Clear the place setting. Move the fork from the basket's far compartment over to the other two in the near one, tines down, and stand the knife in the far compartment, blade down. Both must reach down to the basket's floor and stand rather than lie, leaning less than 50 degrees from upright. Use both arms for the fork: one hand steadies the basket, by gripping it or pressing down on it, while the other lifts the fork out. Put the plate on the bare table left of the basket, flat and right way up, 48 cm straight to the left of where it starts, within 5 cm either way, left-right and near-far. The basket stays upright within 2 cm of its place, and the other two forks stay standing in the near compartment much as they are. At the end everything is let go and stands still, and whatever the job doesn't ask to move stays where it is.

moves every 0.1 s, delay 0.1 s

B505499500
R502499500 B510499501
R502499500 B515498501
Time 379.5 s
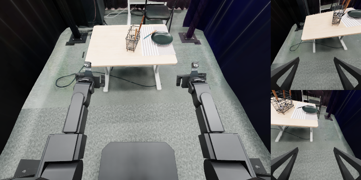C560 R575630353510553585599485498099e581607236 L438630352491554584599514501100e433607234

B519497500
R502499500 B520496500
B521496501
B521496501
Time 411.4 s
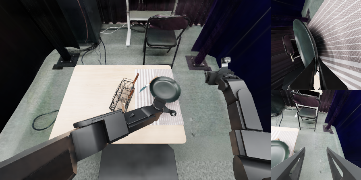C561 R608624350512553584599484495060e599600232 L542664326537562569470578445009e457599273

L504491502502501498493
L504491502502501498493
L503492502502501498493
L502493502
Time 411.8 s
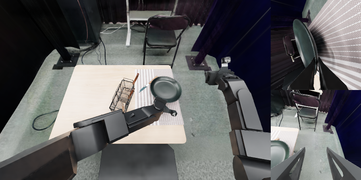C561 R608624350512553584599484495060e599600232 L543663326538561569471579446009e457599273

L500496502
L499498502
hold
hold
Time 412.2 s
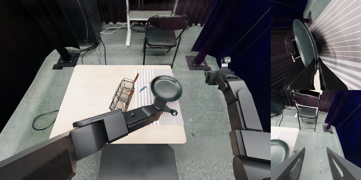C561 R608624350512553584599484495060e599600232 L543662327539561569471580447009e457599273

hold
L500496499
L499492499
L497482498
L496473498
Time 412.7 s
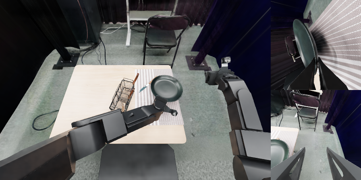C561 R608624350512553584599484495060e599600232 L542659326538561569469579447009e453599274

L495459498
L495449498
L493439498501499497493
L490434498501498497493
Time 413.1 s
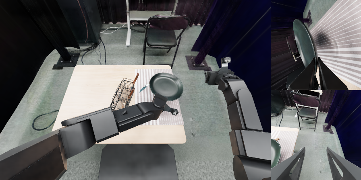C561 R608624350512553584599484495060e599600232 L538645323536563568468577446009e446597275

L486433498502499495493
L482435498502499495493
L472442499501498497493
L467445501501498497493
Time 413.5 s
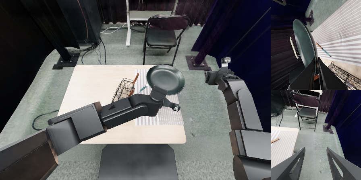C561 R608624350512553584599484495060e599600232 L528621321536563568470578445009e433594276

L458451503502498498493
L453456504502498498493
L454469504
L459478505
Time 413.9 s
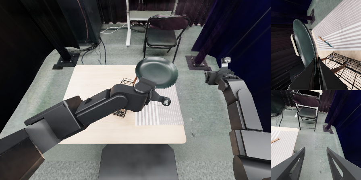C561 R608624350512553584599484495060e599600232 L513608321536562570471578445009e421590275

L463484503
L475489503
L473492505
L468494505500498499493
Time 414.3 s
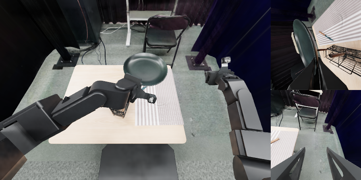C561 R608624350512553584599484495060e599600232 L503605321537562569471579445009e408584272

L457494505500497500493
L467497506500496501493
L471502502e480493483
L472504500
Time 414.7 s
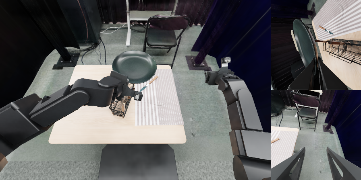C561 R608624350512553584599484496060e599600232 L490603322538561570473579445009e397578267

L458505502
L462506505500496503493
L467506506500496501493
L470507504
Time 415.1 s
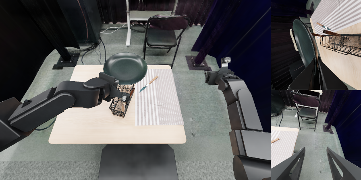C561 R608624350512553584599484496060e599600232 L480604323537561570473579445009e389573261

L457514503499497502493
L462513505499496504493
L465516506499496503493
L466516507500497500493
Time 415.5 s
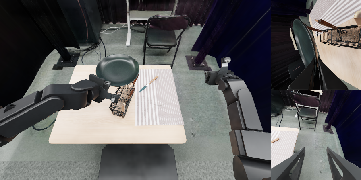C561 R608624350512553584599484496060e599600232 L470608323539560570473580446009e382567255

L455522505499495502493
L460520506498494504493
L464520506498495503493
L467519506
